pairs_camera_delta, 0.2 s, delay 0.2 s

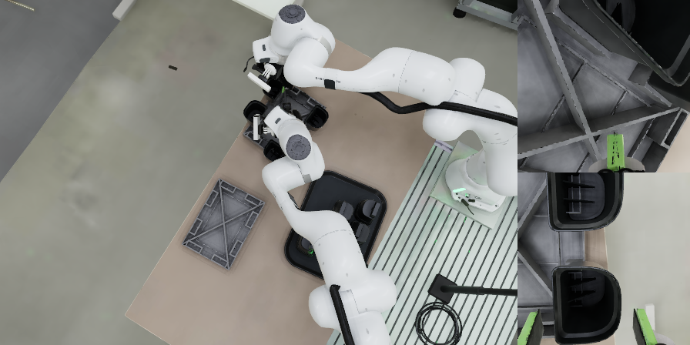R 51 -297 1522, -10 35 93, -80 -58 13, 77. L 91 -192 1554, -5 -37 93, -9 -92 -37, 0. Camera 1528, 0 -23 -97

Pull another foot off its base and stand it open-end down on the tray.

R: position x=-4 y=+13 z=+28 rotation rx=+0.1 ry=-0.2 rz=-0.1 grip=-1 | L: position x=+0 y=+5 z=+19 rotation rx=+0.0 ry=-0.4 rz=+0.1 grip=-1
